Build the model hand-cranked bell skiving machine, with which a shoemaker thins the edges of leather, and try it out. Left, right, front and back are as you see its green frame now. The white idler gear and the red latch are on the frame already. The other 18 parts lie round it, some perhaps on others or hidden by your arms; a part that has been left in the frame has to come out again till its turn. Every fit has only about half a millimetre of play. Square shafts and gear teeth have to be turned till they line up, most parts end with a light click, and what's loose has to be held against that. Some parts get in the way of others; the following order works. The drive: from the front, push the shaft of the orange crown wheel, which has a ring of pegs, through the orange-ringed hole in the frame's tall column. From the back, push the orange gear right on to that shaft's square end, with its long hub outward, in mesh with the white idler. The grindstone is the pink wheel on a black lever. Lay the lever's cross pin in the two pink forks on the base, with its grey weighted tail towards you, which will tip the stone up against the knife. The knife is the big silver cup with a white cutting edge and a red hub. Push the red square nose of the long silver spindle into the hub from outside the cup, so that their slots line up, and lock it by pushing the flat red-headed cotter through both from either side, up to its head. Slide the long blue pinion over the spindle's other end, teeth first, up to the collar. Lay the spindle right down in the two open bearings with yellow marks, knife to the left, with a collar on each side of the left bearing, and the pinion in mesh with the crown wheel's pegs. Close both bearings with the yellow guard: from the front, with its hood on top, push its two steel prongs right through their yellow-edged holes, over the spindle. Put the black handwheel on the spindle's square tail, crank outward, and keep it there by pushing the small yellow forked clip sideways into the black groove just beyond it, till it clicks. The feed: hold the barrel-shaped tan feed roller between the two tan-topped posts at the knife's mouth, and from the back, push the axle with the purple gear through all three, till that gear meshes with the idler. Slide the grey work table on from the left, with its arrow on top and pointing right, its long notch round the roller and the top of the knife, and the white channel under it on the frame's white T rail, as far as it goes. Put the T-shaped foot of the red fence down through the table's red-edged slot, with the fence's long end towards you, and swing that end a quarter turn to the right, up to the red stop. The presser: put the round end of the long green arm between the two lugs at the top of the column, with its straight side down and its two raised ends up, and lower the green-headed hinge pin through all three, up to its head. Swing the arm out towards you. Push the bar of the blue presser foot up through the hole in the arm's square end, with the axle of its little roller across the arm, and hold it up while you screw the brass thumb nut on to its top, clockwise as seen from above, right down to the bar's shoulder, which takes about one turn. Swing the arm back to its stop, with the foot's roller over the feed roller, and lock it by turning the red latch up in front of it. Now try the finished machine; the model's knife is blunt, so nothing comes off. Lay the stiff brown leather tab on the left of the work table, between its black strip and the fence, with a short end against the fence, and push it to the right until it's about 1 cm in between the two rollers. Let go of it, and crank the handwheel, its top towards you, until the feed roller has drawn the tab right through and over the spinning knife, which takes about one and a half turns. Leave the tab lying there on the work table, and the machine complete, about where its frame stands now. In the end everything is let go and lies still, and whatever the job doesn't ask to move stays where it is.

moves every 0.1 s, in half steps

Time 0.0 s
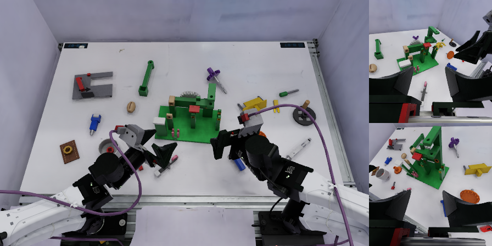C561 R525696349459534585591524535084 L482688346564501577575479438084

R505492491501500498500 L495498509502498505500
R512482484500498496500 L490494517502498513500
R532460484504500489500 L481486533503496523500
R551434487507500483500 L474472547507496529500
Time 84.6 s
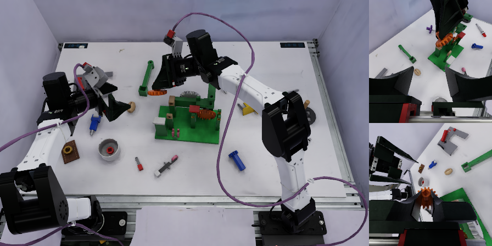C561 R471685391409538514538567564021 L449685381579527555557499418083

R525476558483504514490 L514484517502498505500
R530476553486502513490 L523468529505492512500
R536480550486500513490 L533456544507488516500
R542482565485500515490 L545450555509484521500
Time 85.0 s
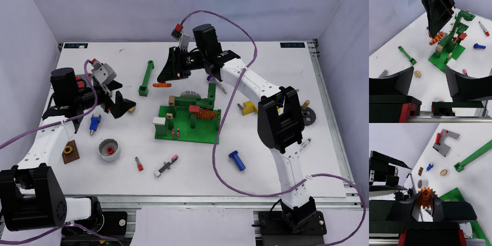C561 R475688400408536514538574555021 L454683383577531555558503418083

R537484553489500512490 L530458544507484516500
R549498548485502510490 L527468545506480517496
R551502540483500509490 L532472545508476518500
R555502545482500508490 L549466552512474520500
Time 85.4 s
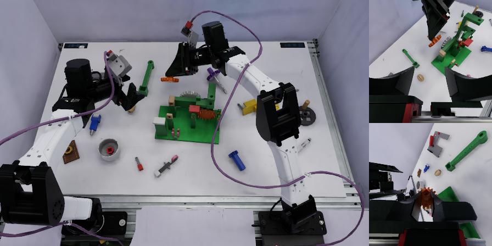C561 R481693408408536514539579547021 L461681388572536560561510421080

R543492538488500509490 L540464543513480514500
R553504532484502505490 L534464542515474513488
R558510523480502503490 L536462543519470511488
R562516524478500502490 L552452545525470512491
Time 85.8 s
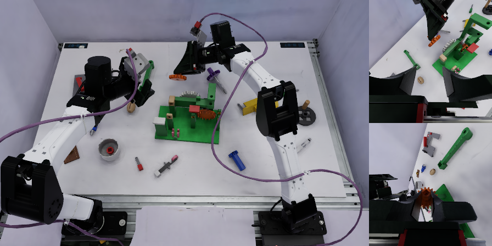C561 R488698414409538514541583537021 L469683391564541565565517426069

R572530520473502499490 L572440540529470509488
R579538510468502496490 L569432541533464507488
R573536500469502494490 L559428538533464502491
R568532485472500493490 L560426527536462497487
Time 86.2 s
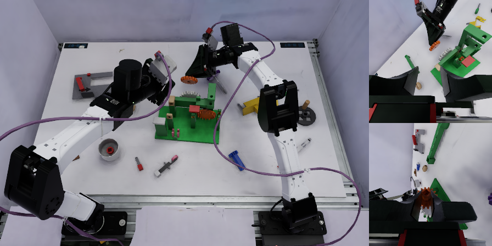C561 R499708417411545512547586520021 L483682391556541572568528432056

R564528476472498493490 L561422518536460493488
R559522473473496494490 L559422513535462490491
R561522470473496494490 L560420499535462487488
R562522466472496493490 L556418495533460482488
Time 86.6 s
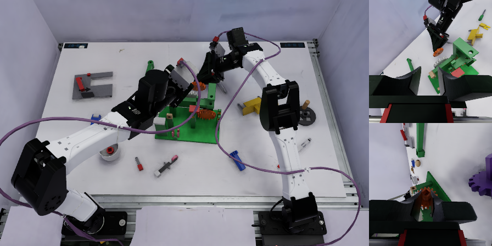C561 R506716414415552505552585506021 L495680388547534581573536442039

R560518463472496493490 L553416486534460480491
R550504468479496497490 L553418475532460476487
R541498472482496499490 L548424467531458474488
R534492476487496499490 L548428460528458470491
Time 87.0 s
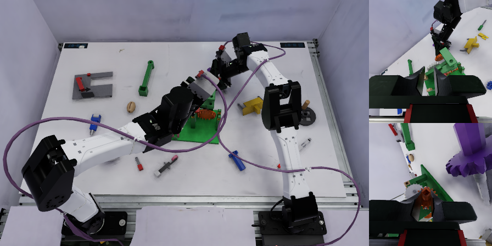C561 R513720410417556498556583495021 L506677381538525589579540455023

R525486484492496502490 L543442456528460467488
R518482492 L538454453524460465488
R514480496 L534466452522462464491
R512476500504498505490 L525494459517464466494
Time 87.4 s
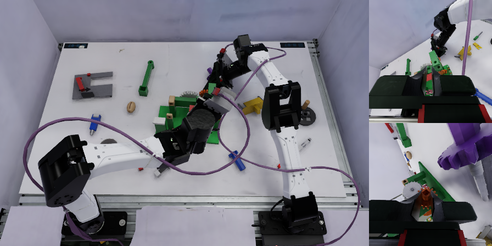C561 R514721408418557495557582492021 L515677372530514594587538467010

R511476501506498506490 L520520468515468469495
R510476503506500506490 L513536477510472474500
R510476503504500505490 L502552492508478477496
R506476501503500506490 L497558505506482481500
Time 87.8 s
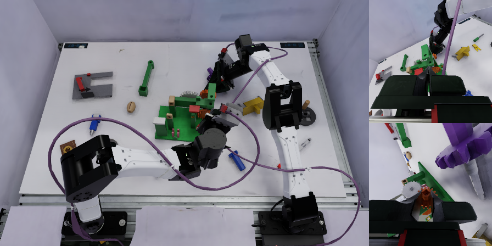C561 R516721409418557496557582492021 L519686368522509597591534476000

R501476498503498506490 L496560516506486481500
R497476498 L497536514506490481500
R495480497 L493538517505492482500
R495482497 L488540521505492482500
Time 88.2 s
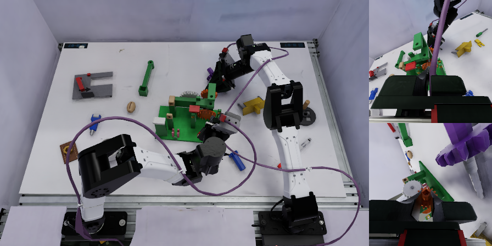C561 R516720408417555495555583492021 L519697368521508598592533478000

R496484500 L487552527504492484500
R497486501 L488544525505494487500
R497488501 L489538524504496489500
R497492501 L492522523506496485500
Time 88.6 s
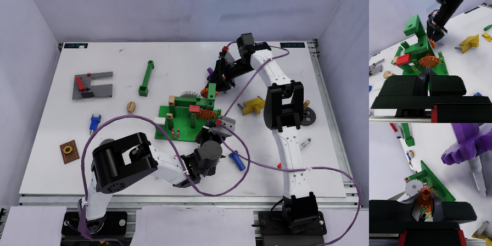C561 R516719408416554496555584494021 L517707371518508598593532481000

L493518524506498485500
L493522524504498489500
L494518519503500490500
L497504514503500490500
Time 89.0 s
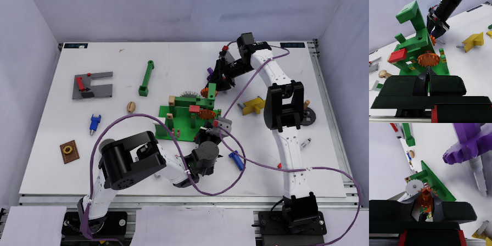C561 R516718408416554496554584494021 L516713373517507598593531482000

L498498515503500490500
L499496518505500491500
L499500522504500493500
L500502525504500493500
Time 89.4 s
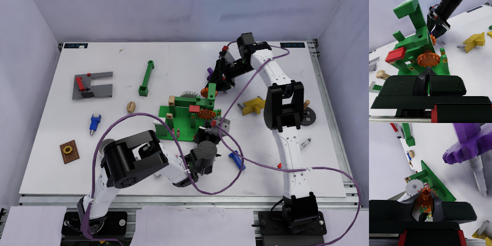C561 R516718408416554496554584494021 L515714375517506598594530482000

L501496523503500495500
L506488522504500493500
L506482517504500493500
L508480514504500493500
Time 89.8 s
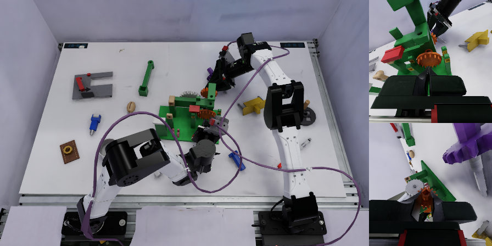C561 R516718408416554496554584494021 L514716376517507598593530482000

L508480514505500491500
L509478512505500491500
L509480512505500491500
L508480511504498493500
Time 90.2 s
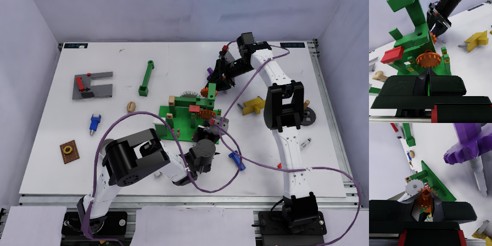C561 R516718408416554496554584494021 L515716377518506598594530481000

L508480511504498493500
L507484508503500495500
L503490504
hold
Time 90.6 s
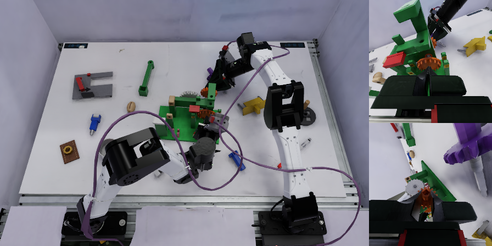C561 R516718409416554496554584494021 L515713378517504598595527482000

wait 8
L500504504
L500508509
L499510513498498503500
L499514518
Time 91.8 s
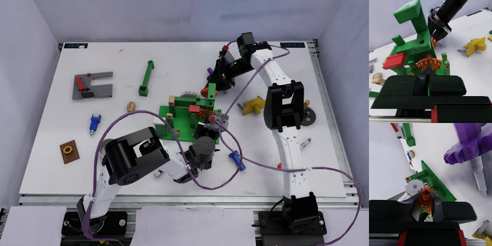C561 R516718409416554496554584494021 L515713379517504598595527482000

L500516516
L501518510
L502518505495500504500
L502514505
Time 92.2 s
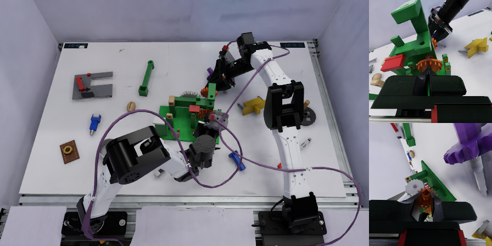C561 R516718409416554496554584494021 L515714380517505598595527482000

L502514505
L502512505
L500510504
L500508504
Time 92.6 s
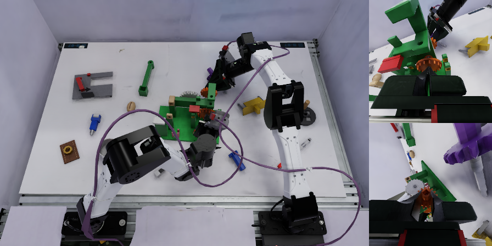C561 R516718409416554496554584494021 L515715381517506598594528482000

L500506504
L502500505499500497500
L503496506
L502494508
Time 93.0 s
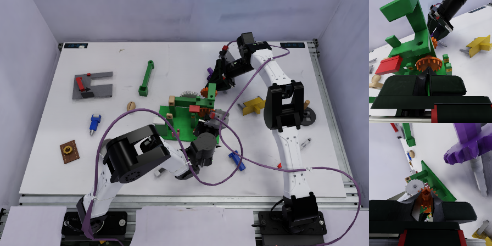C561 R516718409416554496554584494021 L515715382517506598594528482000

L504492509502500497500
L504492509
L502492508503500495500
L502494505
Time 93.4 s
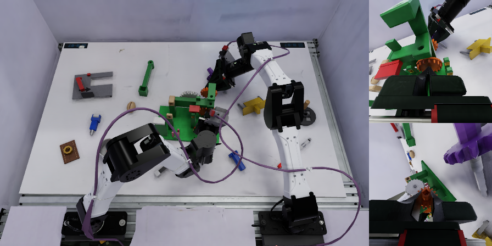C561 R516718409416554496554584494021 L515715383516506598595527483000

L503496504
L503494502
L504492500
L503490502
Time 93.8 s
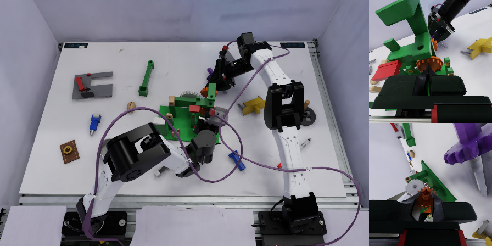C561 R516718409416554496554584494021 L516715384517506598595528482000

L503490502
L503490502
L502490501
L501490503
L501488503
L500488504
L500486504503500495500
L499486506503500495500
L499484506503500495500
L499484506503500495500
L499484506503500495500
L499486506503500495500
L499486506503500495500
L499486506503500495500
L500486504
L499486506
L500486504
R495500493 L500486504
R491498488498498499490 L500486504
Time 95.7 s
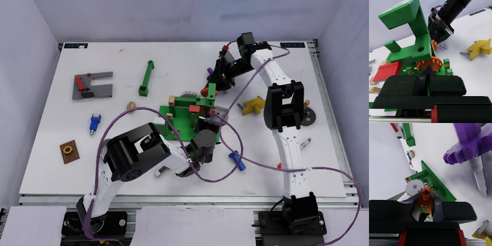C561 R516718408416554496555584494021 L516714384517505598595527482000

R492498486 L500486504
R492492489 L500486504
R492492489 L500488504
R492490489 L500486504
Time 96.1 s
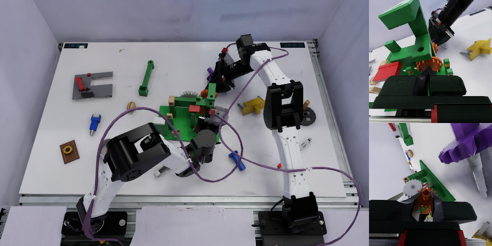C561 R516720407417555495555583492021 L516714384517505598595527482000

R493484492 L500486504
R494482494 L500488504
R494476494 L500488504
R495472497506500501490 L500486504
